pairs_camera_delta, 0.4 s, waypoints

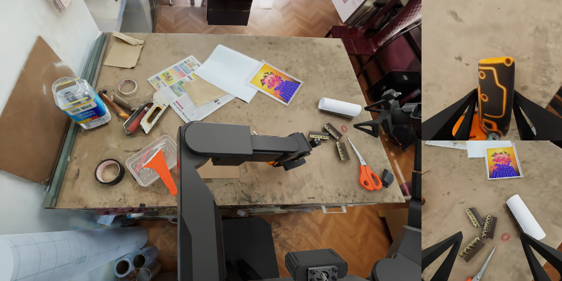R 572 -87 722, -52 -9 85, 65 -69 32, 99. L 280 68 740, 10 31 95, 34 88 -33, 55. Base. Camera 765, 4 -39 -92

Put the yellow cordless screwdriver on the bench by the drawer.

R: position x=+0 y=+0 z=+0 | L: position x=+27 y=+5 z=+7 rotation rx=-0.2 ry=+0.1 rz=-0.4 grip=-41 | base forward=+0 left=+0 turn_left=+0.0
